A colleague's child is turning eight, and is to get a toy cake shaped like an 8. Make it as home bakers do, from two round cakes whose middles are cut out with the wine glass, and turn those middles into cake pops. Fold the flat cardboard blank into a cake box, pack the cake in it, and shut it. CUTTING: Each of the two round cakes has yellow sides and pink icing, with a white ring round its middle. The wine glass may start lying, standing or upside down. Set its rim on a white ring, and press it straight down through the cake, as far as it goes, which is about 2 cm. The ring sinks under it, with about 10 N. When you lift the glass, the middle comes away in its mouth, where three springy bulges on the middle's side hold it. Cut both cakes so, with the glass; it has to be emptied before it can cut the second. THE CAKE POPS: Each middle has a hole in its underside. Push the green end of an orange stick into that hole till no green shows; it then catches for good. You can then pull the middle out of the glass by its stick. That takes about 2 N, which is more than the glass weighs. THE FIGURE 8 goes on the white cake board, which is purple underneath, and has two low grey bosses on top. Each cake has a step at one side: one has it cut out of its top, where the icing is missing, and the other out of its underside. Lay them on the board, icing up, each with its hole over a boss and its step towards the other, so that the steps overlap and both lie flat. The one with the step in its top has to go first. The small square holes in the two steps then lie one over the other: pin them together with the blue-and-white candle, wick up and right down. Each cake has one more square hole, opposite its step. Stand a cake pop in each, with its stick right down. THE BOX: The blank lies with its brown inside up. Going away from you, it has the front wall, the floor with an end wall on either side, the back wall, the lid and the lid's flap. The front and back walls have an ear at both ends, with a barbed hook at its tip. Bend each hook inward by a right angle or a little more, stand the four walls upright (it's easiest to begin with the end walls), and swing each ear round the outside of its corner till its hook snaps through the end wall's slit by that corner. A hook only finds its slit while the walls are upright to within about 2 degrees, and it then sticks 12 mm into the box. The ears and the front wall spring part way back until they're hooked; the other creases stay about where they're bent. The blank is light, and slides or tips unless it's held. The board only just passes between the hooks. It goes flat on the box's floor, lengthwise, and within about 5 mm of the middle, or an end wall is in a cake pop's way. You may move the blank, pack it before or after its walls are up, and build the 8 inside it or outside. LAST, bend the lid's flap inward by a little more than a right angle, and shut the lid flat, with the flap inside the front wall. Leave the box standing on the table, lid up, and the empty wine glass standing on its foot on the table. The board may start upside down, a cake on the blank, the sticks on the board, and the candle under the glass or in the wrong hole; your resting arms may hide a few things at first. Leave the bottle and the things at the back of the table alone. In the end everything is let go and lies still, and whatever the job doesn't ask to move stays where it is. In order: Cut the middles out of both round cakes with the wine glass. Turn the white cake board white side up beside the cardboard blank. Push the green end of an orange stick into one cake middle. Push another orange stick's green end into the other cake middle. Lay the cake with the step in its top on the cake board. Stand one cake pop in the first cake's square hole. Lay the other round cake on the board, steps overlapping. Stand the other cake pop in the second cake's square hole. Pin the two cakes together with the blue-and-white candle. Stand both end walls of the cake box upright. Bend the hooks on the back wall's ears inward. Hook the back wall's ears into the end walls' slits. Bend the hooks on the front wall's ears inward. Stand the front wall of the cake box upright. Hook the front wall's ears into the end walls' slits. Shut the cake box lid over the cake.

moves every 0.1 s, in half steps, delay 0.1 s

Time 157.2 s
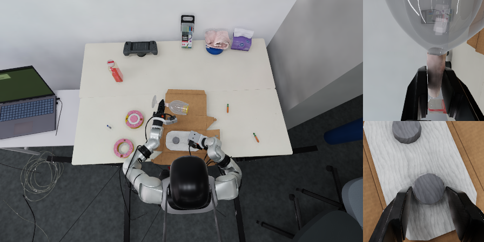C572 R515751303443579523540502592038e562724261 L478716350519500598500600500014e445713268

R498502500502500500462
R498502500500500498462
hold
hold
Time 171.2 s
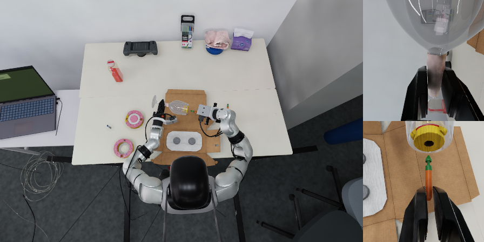C572 R524717333440573534524476594006e569700282 L478716350519500598500600500014e445713268

R498496501
hold
hold
hold
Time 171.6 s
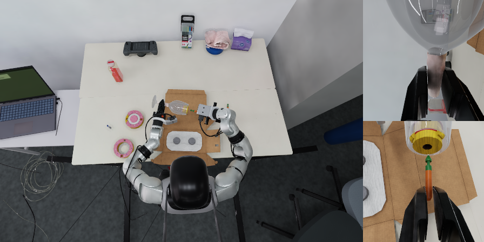C572 R523717333440572534524475594006e569700282 L478716350519500598500600500014e445713268

hold
R499502498500502500494
R495504497
R492502498
R494504501
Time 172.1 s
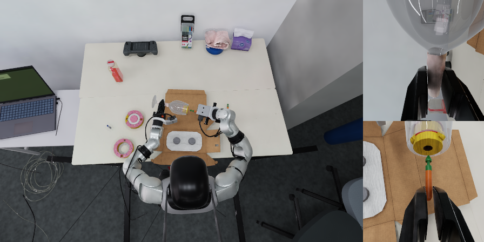C572 R523716333440572534524475594006e569700282 L478716350519500598500600500014e445713268

R496504501
R496504501
R495504503
R495502503
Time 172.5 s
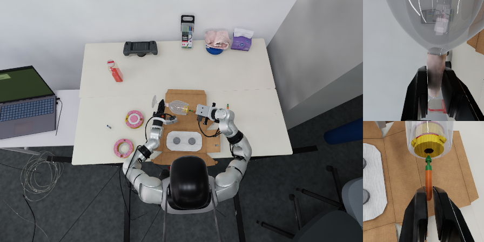C572 R521717333439572534524475594006e568700282 L478716350519500598500600500014e445713268

R495502503
R497504503
R495504503
R495504503
